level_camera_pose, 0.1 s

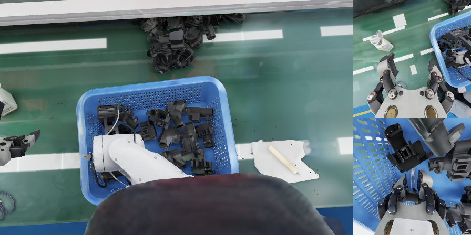R -159 974 145, -16 97 17, 98 14 12, 27. L -364 788 168, 15 75 65, 97 0 -23, 82. Camera 1004, 0 97 24, 100 0 0
R460743286484597517598514512027 L409697292515575565597500477082

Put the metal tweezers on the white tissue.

R460744286484598515598514512000 L409697292515575565597500477083
